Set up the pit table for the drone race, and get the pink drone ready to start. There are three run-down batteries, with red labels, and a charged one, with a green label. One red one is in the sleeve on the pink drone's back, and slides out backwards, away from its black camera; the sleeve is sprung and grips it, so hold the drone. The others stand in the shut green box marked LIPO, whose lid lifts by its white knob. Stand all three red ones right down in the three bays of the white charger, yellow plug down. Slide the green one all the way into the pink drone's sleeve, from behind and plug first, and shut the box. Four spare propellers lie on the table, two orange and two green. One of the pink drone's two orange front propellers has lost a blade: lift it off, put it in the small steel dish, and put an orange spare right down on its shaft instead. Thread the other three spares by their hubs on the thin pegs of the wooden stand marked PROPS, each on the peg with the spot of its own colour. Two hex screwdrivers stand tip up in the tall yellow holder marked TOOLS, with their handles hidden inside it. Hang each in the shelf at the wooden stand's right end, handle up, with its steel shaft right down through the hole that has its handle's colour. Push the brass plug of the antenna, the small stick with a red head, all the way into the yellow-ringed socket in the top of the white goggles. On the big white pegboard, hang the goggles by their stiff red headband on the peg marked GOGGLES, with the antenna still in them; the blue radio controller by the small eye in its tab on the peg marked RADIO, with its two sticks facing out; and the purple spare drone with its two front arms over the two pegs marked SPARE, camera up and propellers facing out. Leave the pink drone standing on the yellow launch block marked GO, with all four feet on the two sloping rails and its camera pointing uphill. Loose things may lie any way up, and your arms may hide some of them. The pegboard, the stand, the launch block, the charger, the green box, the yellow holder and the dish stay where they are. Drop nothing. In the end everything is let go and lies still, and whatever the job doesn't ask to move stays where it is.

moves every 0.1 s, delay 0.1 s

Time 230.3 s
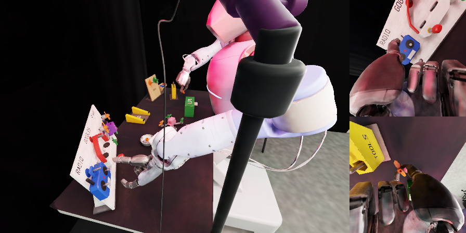C534 R516629535494596528578487562014e598545567 L452613339409513539509599488084e562539320

R496495486 L504501509497508503500
R496495487502500500500 L503501509498508503500
R497497493 L502501505499505501500
R497497492 L503501505498505501500
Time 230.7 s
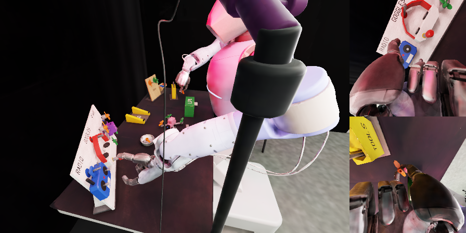C534 R515627531494595530578485561014e596546567 L454613342413511548504599484084e563539320

R497496489 L503500508497507503500
R497496487501501500500 L504500509498508503500
R496496487 L504501509498508503500
R497497492 L502501505498504501500
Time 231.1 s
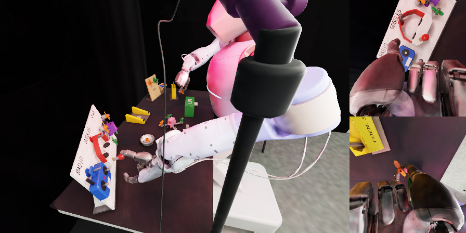C534 R514626526494595531578485560014e593546567 L455613345418509556498598482084e563539320

R498497492e492495500 L502501505498505501495
R498497489e489494500 L503500508498508503495
R496495487501500500500 L504501509497508503500
R497496487 L503501509497508503500
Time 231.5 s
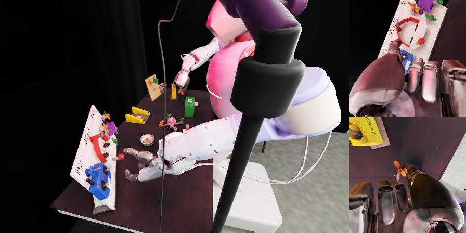C534 R513625521495595532578484560014e590545567 L456613349424508564492597478078e563539320

R498498492 L502500505498504501500
R498498492 L502500505498504501500
R497496488 L503500508498507503500
R497496486501499500500 L503501509497508503500
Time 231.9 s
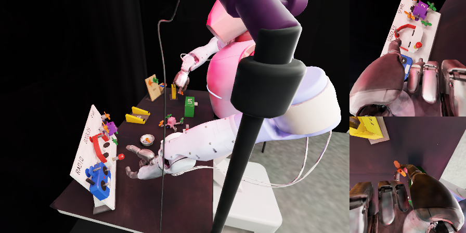C534 R513624517495595532578484560014e587545567 L457613351429508570487596476078e562539320

R497496487 L503501509497508503500
R498498492e491493499 L502500505499505502500
R498498492e491492499 L502501505498505501500
R497496488 L503501508497507502500
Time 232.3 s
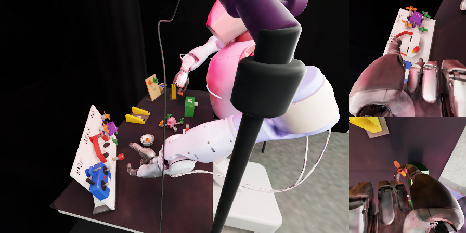C534 R512622512495594533578483560014e582544566 L458613355436508577481595474078e561539321

R498496487 L503501509497508503500
R498497487 L503501508497508503500
R498498492 L502500505499505502500
R498498492 L502500505499505502495
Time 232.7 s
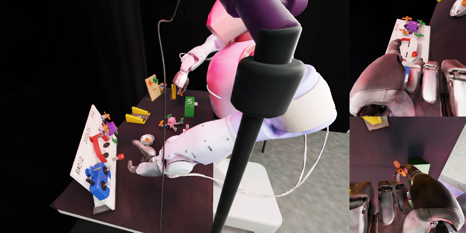C534 R511621508495594533578483560014e578543565 L460613358444508582475593474077e559538321

R498497488500499499500 L503501508497507502495
R498497486e485492496 L503501509497508503500
R497497487e486492496 L503500509497508503500
R498497492 L502500505498505502500
